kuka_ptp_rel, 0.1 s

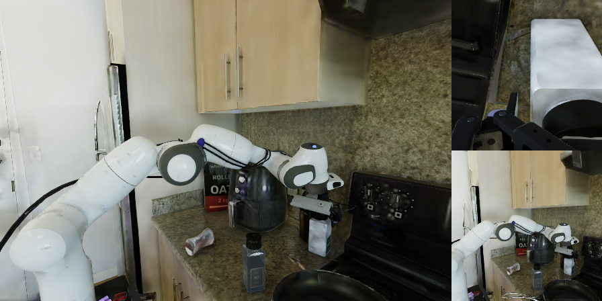R joints -20 49 0 -64 12 131 -35, 807 -253 120, 34 4 -94, -13 99 0, 89. Camera 25 -647 530, 61 78 -14, 79 -62 -2

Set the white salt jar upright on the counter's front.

PTP_REL {A1 0.02, A2 -0.02, A3 0.00, A4 -0.07, A5 0.00, A6 0.03, A7 0.01}
